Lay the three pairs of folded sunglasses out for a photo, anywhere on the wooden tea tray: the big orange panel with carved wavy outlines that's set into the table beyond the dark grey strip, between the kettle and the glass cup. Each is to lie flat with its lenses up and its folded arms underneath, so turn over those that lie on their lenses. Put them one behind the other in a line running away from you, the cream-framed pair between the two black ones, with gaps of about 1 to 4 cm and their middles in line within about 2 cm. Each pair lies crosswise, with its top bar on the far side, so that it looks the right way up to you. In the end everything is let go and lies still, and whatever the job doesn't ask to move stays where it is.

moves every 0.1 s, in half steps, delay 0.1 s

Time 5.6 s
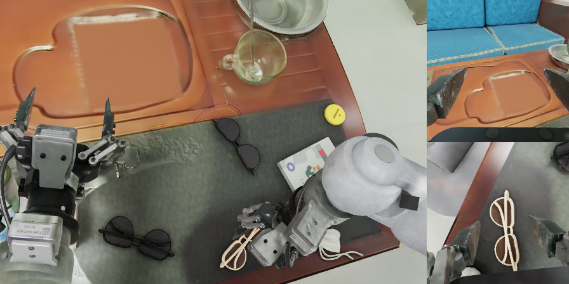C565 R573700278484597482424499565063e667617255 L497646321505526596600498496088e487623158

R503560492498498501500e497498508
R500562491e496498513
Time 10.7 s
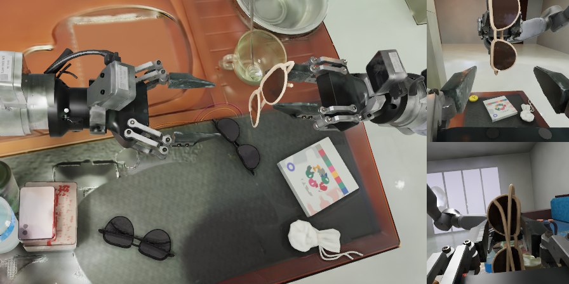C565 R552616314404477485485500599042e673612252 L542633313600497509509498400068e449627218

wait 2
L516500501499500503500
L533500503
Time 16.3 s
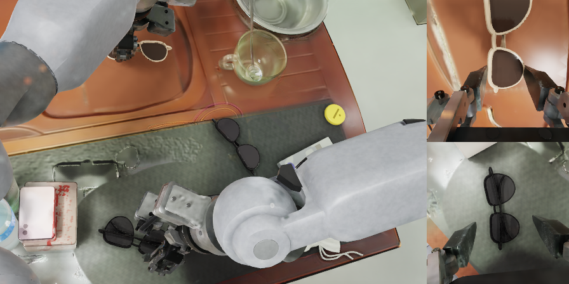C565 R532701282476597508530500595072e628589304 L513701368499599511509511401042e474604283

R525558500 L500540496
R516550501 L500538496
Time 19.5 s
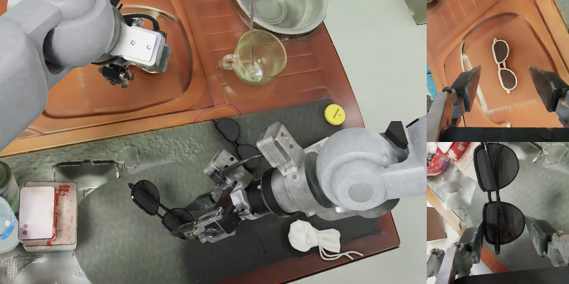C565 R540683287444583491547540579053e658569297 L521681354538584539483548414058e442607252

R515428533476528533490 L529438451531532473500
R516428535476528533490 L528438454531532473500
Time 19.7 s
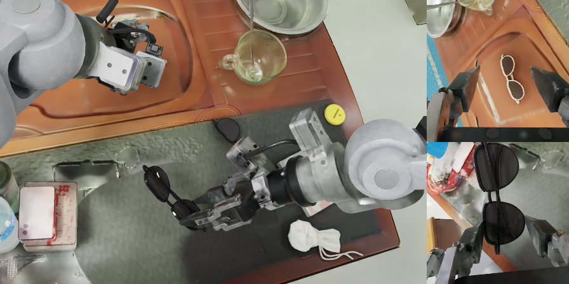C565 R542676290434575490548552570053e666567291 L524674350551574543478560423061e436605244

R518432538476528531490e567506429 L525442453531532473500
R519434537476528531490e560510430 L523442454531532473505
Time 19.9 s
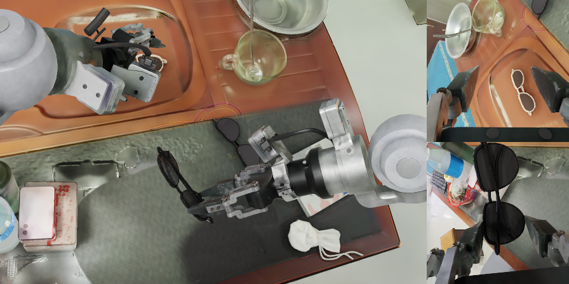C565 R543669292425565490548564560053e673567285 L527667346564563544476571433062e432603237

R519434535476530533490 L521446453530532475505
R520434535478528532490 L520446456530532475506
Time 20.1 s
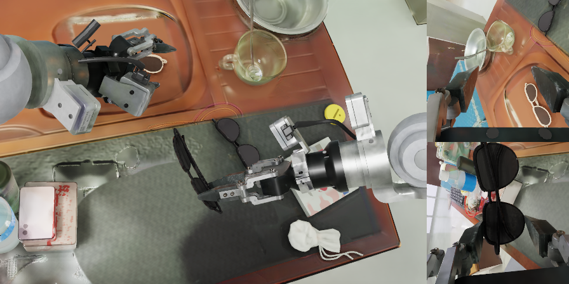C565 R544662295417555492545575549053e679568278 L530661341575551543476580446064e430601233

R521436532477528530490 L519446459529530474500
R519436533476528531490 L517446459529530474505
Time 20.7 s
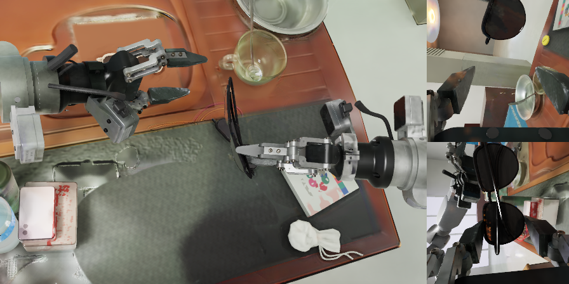C565 R550642304403524507524596514053e687568265 L538641328596512524492598484072e427593237

R511450517483518523490 L513464464523528483500
R506464511489512517490 L509476479516518487500
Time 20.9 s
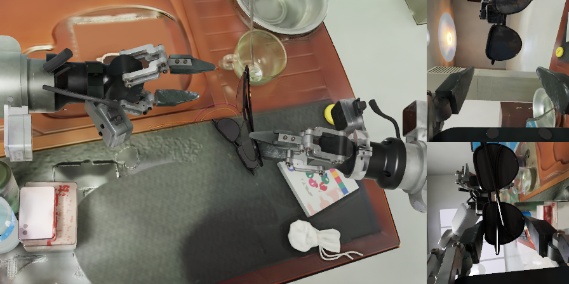C565 R552637306402516513516598505053e689569261 L540636324599503514498600494073e427587244

R504474507492508511490 L505484488509510491500
R502484504496504505490 L502494495504504495500e502488517
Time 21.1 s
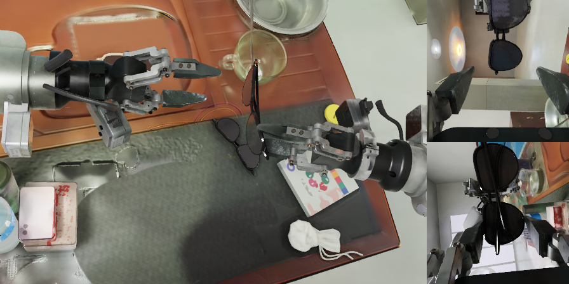C565 R553634307402511517511599501053e690569260 L541634322600498508502600499074e429587247

R498490501 Le501486515
R497492499
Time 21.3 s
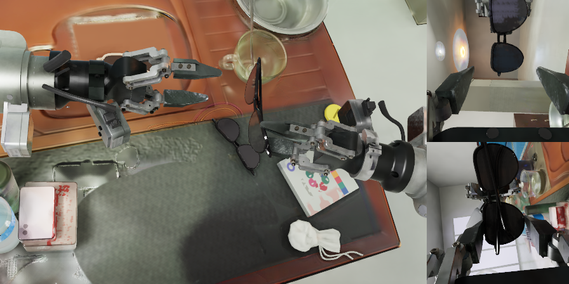C565 R553633307402510518510599499053e690569259 L541633321600496507504600501074e429587248

R496494502
R496494502
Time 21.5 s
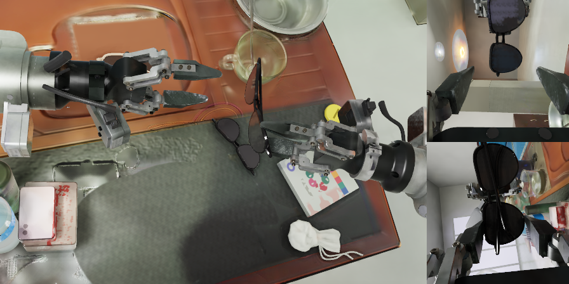C565 R553633307402510518510599499053e690569259 L541633321600496507504600501074e429586249

R498494501
R498496501
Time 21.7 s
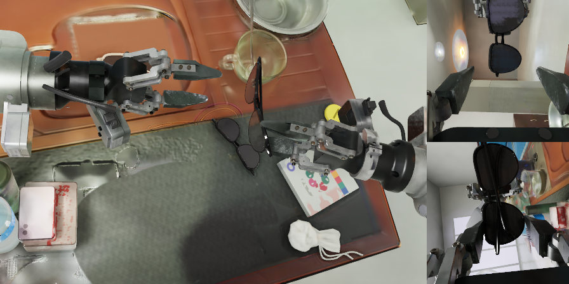C565 R553633307402510518510599499053e690569259 L541633321600496507504600501074e429586249

hold
hold
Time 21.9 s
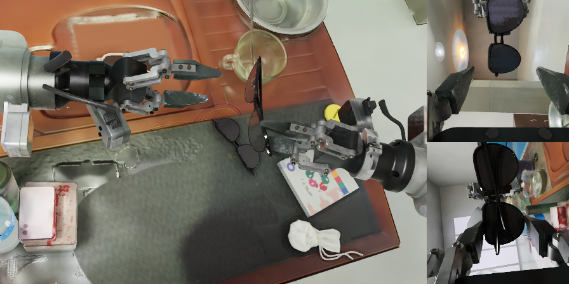C565 R553633307402510518510599500053e690569259 L541633321600496507504600501074e429586249

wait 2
L516500505
L533500507
L554498508
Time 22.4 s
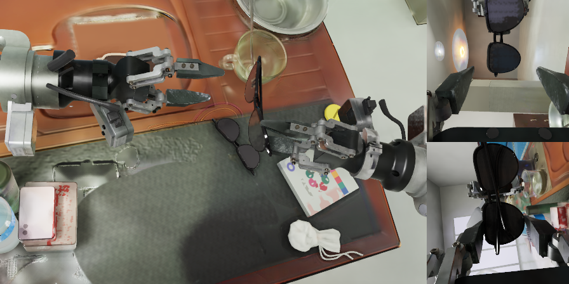C565 R553632308402510518510599500053e690569259 L543633322600496507504600500074e430586250

L564498510501500502500e519492540
L555496505e516484539
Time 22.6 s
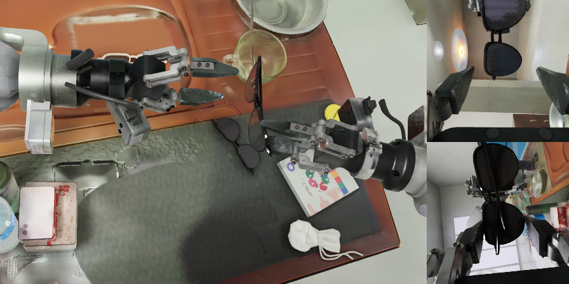C565 R553632308402510518510599500053e690569259 L548633324600497508503600501074e431587253

L538500498
L517502498500500500460
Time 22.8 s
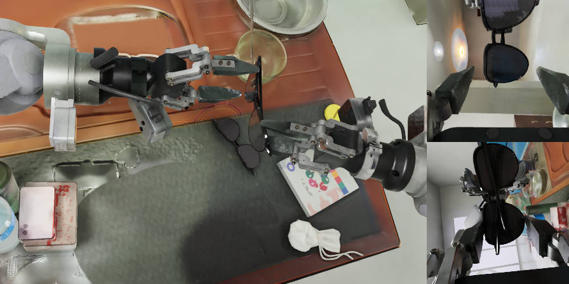C565 R553632308402510518510599500053e690569259 L553633324600497508503600501074e433586256

L507500496500500500460
L500500496498500501460
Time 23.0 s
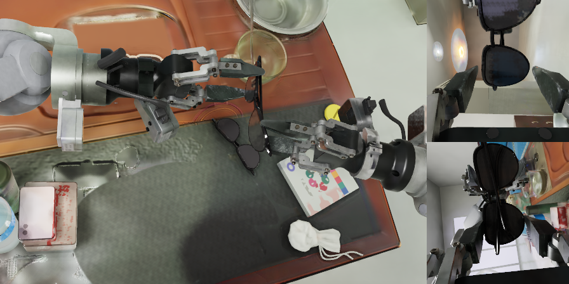C565 R553632308402510518510599500053e690569259 L555633324600497508503600501059e433586257

L500502496498500501460
L501502497500500500460
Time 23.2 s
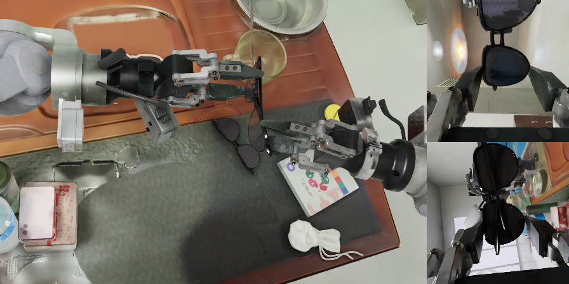C565 R553632307402510518510600499053e690569259 L555633324600497508503600501053e433586257

L501502497500500500460
R500500500500500500521
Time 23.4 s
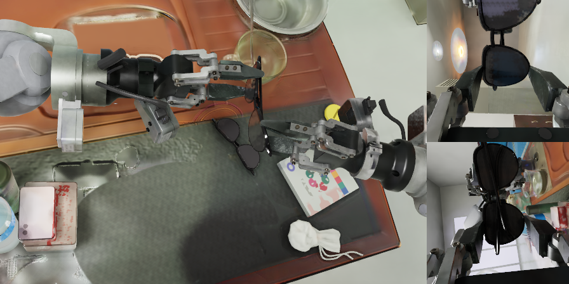C565 R553632307402510518510600499053e690569259 L555633324600497508503600501053e433586257

R500500500500502500521
R500500500500502500519
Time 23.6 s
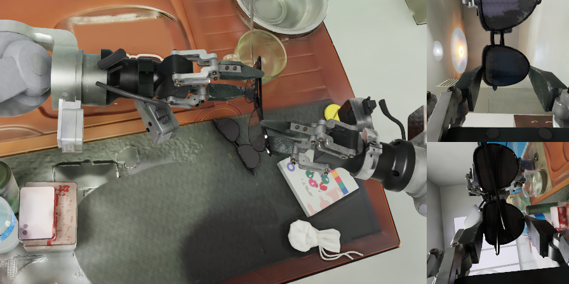C565 R553632308402510518510599500060e690569259 L555633324600497508503600501053e433586257

R501500497500500500507
hold
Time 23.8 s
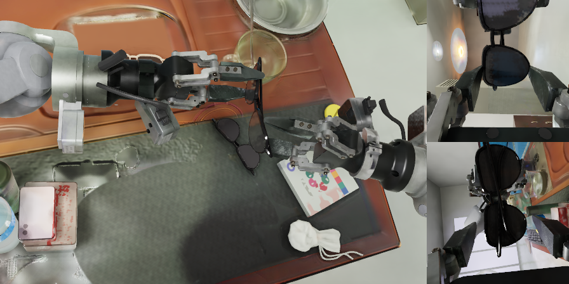C565 R553632308402510518510600500072e690569259 L555633324600497508503600501053e433586257

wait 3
R521498496 L478500498
R543496491 L458500497
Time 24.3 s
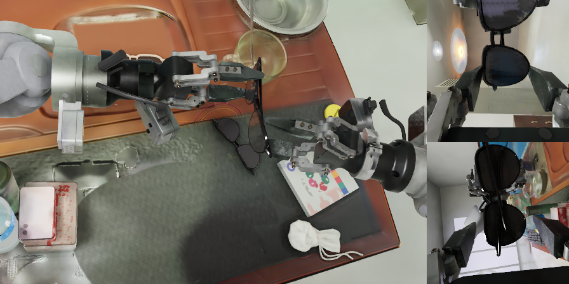C565 R553632307402510518510599500073e690568258 L554633324600497508503600501053e433585256

R570500491507496496500 L429514510494492505490e480466483
R586504491517490493500 L413526523488486511490e475458479
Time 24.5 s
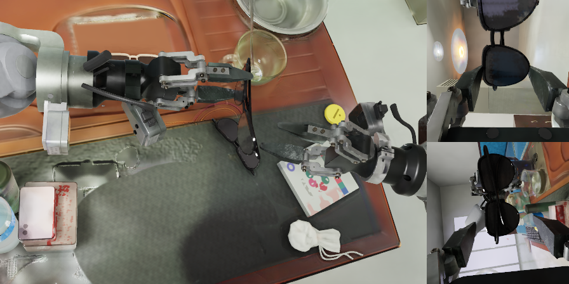C565 R558632305402510517510599501073e692567254 L549633323600497509503600500053e431584255

R562518510529484487500 L430544543480474517490
R528530519538480482500 L458556558474466523490
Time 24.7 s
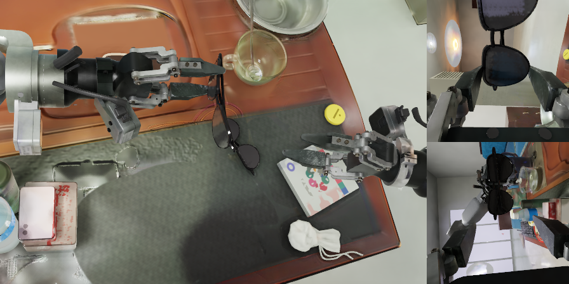C565 R566633304401512512513599509073e693565251 L541637327599503516498600494053e429580252

R506526520543476482500 L475556551472468524490
R503526519543474482500 L476550553474468523490
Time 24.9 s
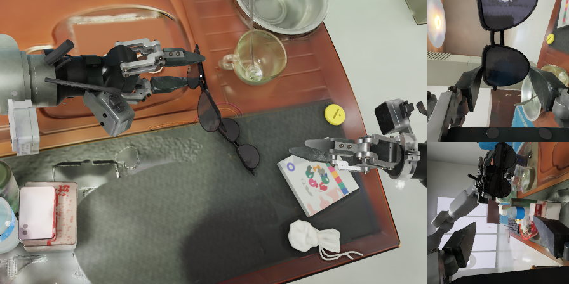C565 R568637305402518506519595524073e693565252 L536644333595514528491598483053e427578250

R502524521543474482500 L477550555474466523490
R503524523543474482500e491512521 L479552554474466523490
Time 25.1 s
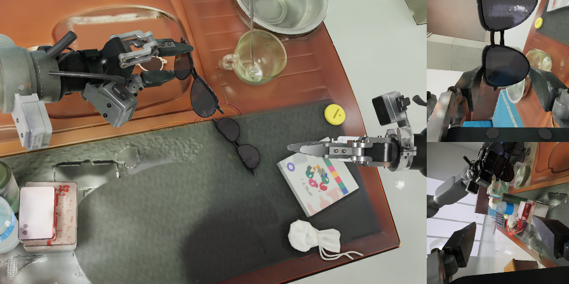C565 R569640305403524499522589540073e692565255 L533650339589526538485595471053e426576249

R502524521543474482500e491512518 L480550553474466523490
R501524520541476483500 L481550555472466524490
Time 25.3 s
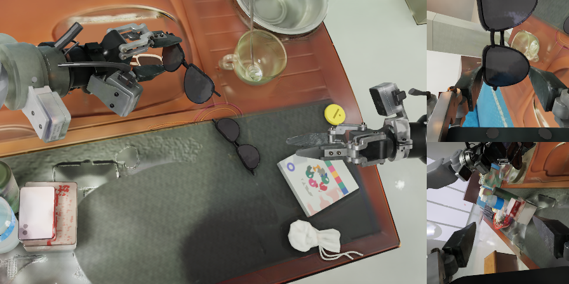C565 R569643307405532494523580556073e691566257 L530656345580537546482590459053e426575250

R499524516541474483500 L483548554471468522490
R500522518541474483500 L480548558474468523490
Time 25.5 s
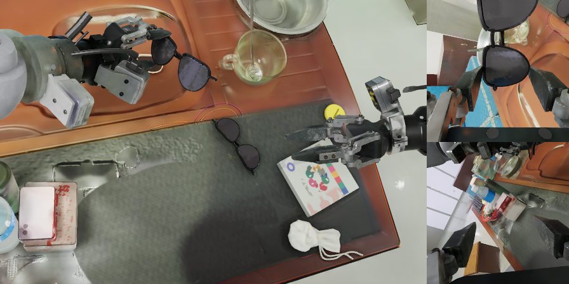C565 R570646308408539491522569569073e690567259 L527662351570550551480582447053e428574253

R500522518541474483500 L478550561474466523490
R500524518543474482500 L476548562474466523490
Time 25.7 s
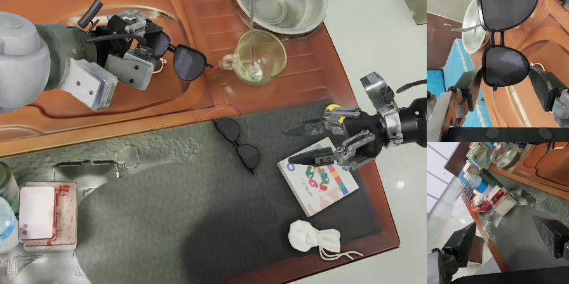C565 R570650309412547488519556580073e689567261 L525669356559561553481574436053e430574258

R499524519544474484500 L474548563475466525490
R496522513542472485500 L473550566475464525490
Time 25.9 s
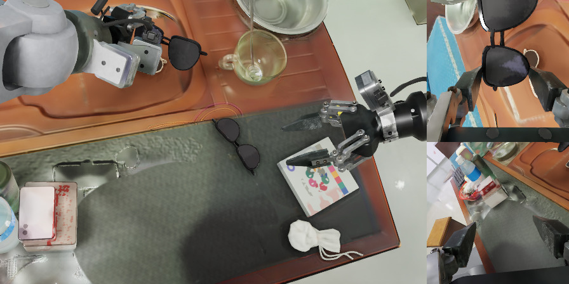C565 R571653311417555488515542590073e688566263 L522675362546571553483565426053e435575264

R497524511539470484500 L474550568474464523490
R497524511537468485500 L471550569474464523490
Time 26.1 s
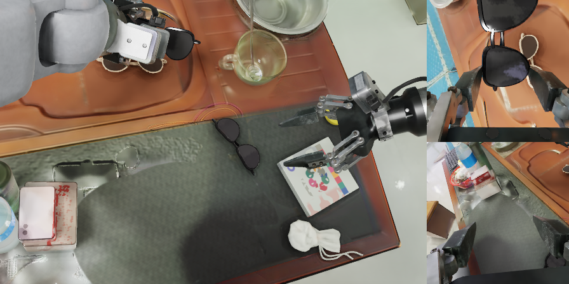C565 R572656312422562488507527596073e687566265 L520681367533580550488556418053e441576272

R498524513536464488500 L467550571475464525490e593524573
R498526513536464488500e485512524 L465550570475464525490e610526573
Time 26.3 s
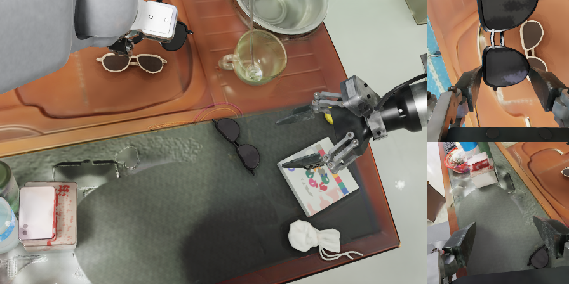C565 R572659313427567488496514599073e686566267 L517686373519587544494546412053e450578280

R500528513534462487500e483514527 L467570562477466521490
R497528511528460490500 L465586559479468520490
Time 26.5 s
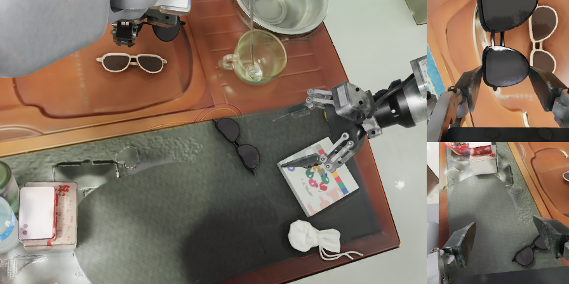C565 R573662314433573488483501599073e685567270 L515692379507592538501538407053e462581287

R498530513527456491500 L469588532489480513490
R501530515527456491500 L477574517498492505490
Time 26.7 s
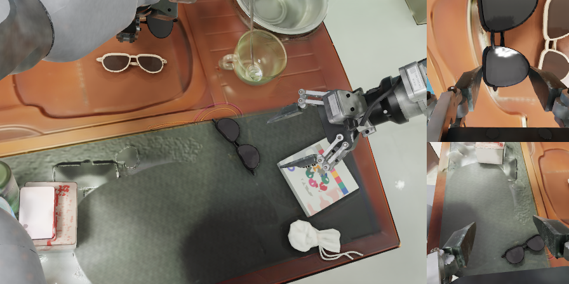C565 R573666315438577485468492594073e682568273 L514700383499595532507532405053e474586291

R501530515522454491500 L479554502
R502530512519454490500 L496534500
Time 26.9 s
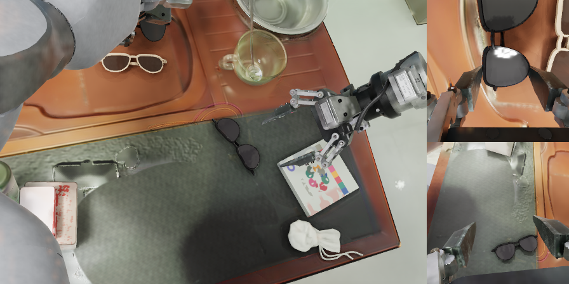C565 R573669316443580483452485586073e679568277 L512708384497595531509531405053e479590292

R502530517518452491500 L498512505501500502514
R503530514516450492500e457518543 L497504504500500500512
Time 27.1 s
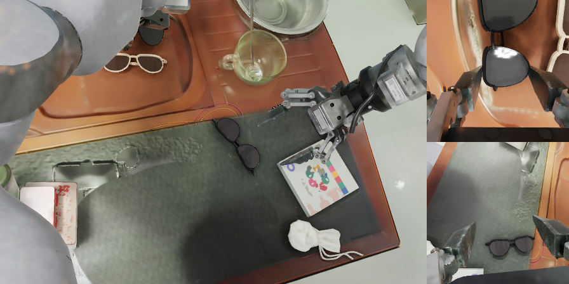C565 R574672317449583479437481576073e675569282 L511710384497595531509531405053e481592292

R502530517513450491495e452520543 L501480497500500500510
R498528514510452493495 L501462488
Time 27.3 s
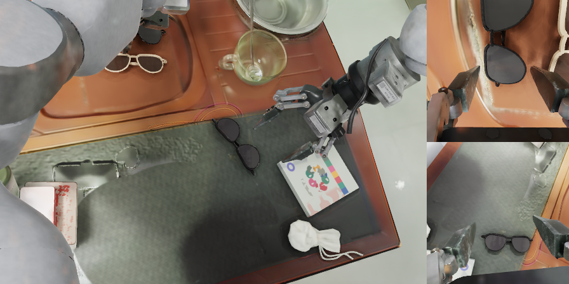C565 R575675318456586475424479561072e671570286 L511710384496595531509531405062e480591292

R498528514510450493495 L499432476499498494500e427466486
R503530514511450490500 L496414462497498490500e409456478
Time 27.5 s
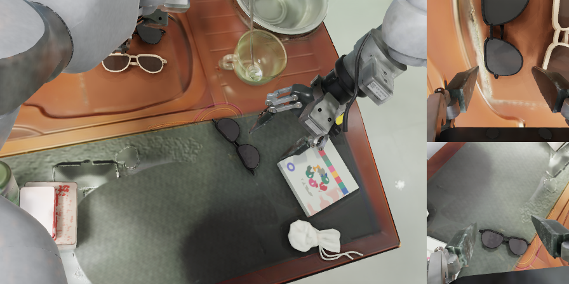C565 R575678319463588471413479546069e666571291 L510706382496595530510530405064e475589291

R501530515511450490500 L480402449495496482500
R501530515511450492500 L479398439492494477500
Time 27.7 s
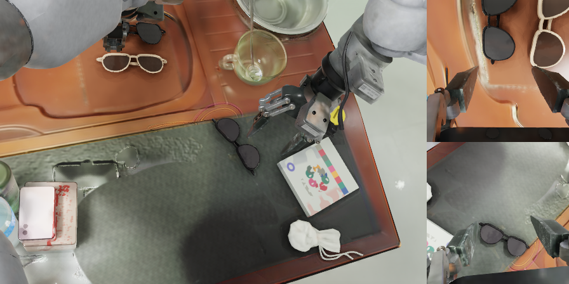C565 R576682320472591468406481528067e660572295 L507698377499596528513528405064e465584288

R501530515511450492500e448520530 L465400433492492477500
R502530512509450491500 L470398434491494475500
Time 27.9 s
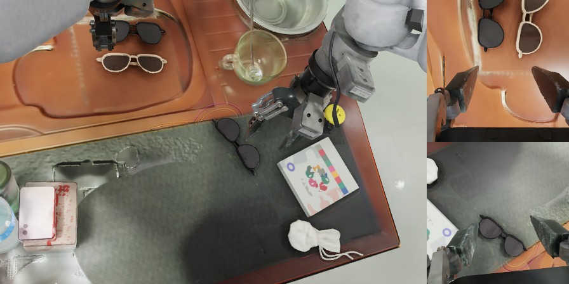C565 R577685322481593468402483509067e655573298 L503688370506597525518524405064e454579282

R497530511509450491500 L467400434490494476500
R500530513511450490500 L463398438492492477500
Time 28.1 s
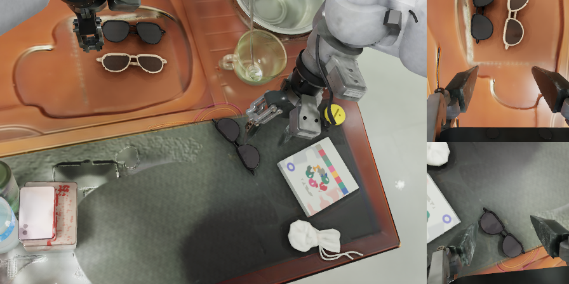C565 R575688322488594468401485493067e648572302 L499678363514597521523518404064e444574275

R529526525514440484495e229286565 L464400435492492477500
R558528542518434479495e267352534 L464400435492492477500
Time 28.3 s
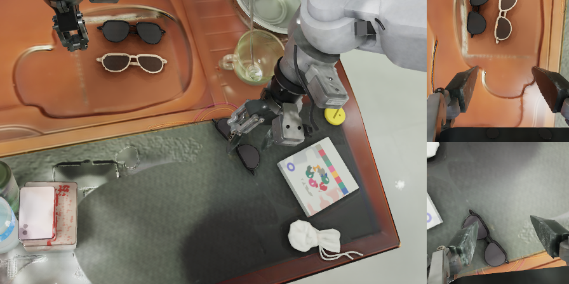C565 R570691319490594468404483480067e634560308 L495669356521596519528512405064e437570268

R570520551519436476500e334416510 L468412447494492480500
R549514542517450480500e416474499 L472424456494494485500
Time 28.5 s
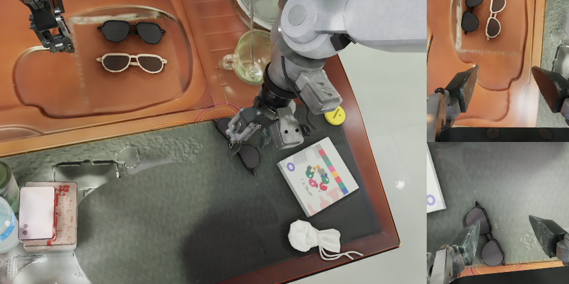C565 R574695323502596473410490458063e616549311 L491660349528595516532507405064e430567260

R516512517509470491500e475506500 L483448468496498488500
R498510501503482496500 L488462481498498492500
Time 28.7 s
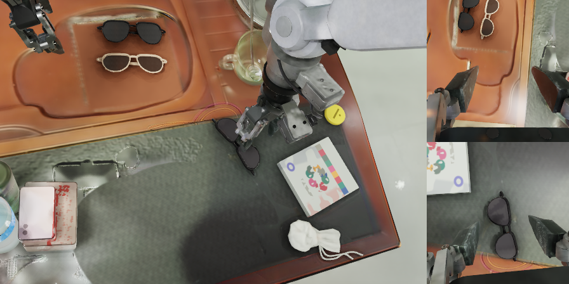C565 R579696327512597479417498444063e608546311 L488653345532593515534503406064e427565254

R495506498502492499500 L495482491e494484489
R496502497 L498490501e499486498
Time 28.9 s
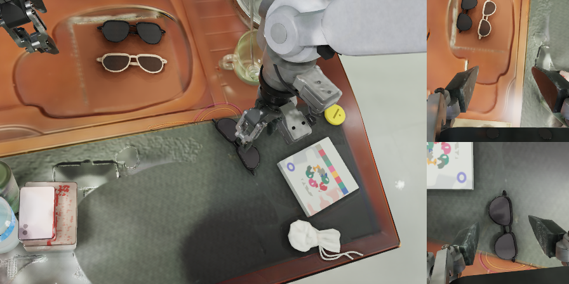C565 R579697327514597481420499440063e607547311 L487650343535593514534501406064e426563252

hold
hold
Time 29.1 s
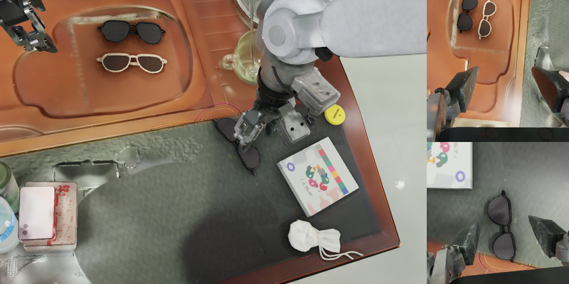C565 R578697327514597481420499440063e606547311 L487650343535593514535501406064e426562252

hold
hold
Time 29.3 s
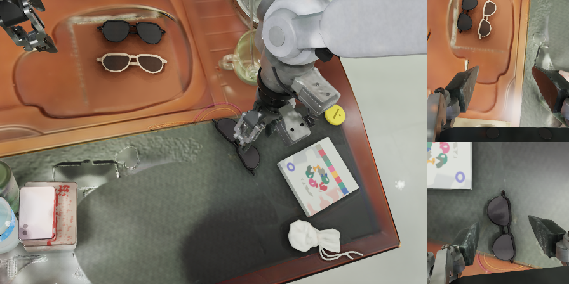C565 R578697326514597481420499440063e606547311 L487650343535593514534501406064e426562252

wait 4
R504524500500498500500
R509550500
R511568494497498499500
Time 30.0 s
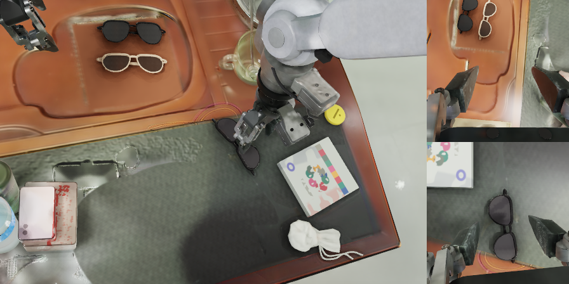C565 R579699327514597481421500439063e606549311 L487649343535593514534501406064e426562252

R508570494e508570503
R503552496e512556501
